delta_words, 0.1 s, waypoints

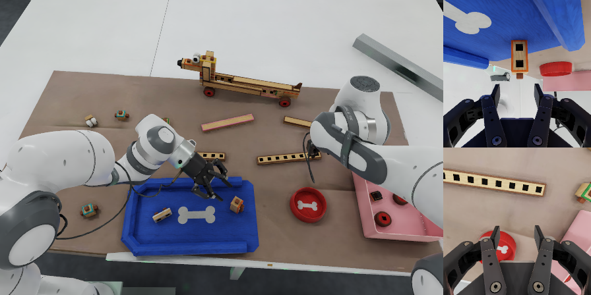R 359 841 481, 0 100 0, 97 0 25, 57. L 27 872 347, 73 50 -46, 54 -2 84, 55. Camera 975, 2 86 51, 100 -2 0

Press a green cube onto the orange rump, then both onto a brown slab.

R right 67 down 4 away 43 cw 11 tipright 1 open 1 L right 7 down 1 away 3 tipnear 1 ccw 1
